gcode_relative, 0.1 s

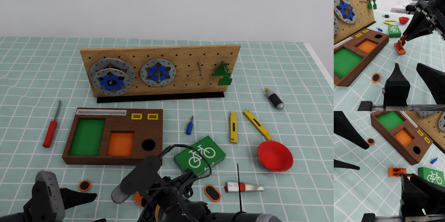R 212 42 68, 56 27 -78, 67 -71 23, 16. L 173 162 59, 41 -74 -53, -88 -48 0, 48. Camera 34 32 551, 63 -2 -78, 0 -100 3

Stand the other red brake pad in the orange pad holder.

T1 G91 G1 X-0.5 Y0.1 Z-0.5 A0.0 B0.0 C0.0 S0.0
T2 G91 G1 X0.0 Y0.0 Z0.0 A0.0 B0.0 C0.0 S48.4
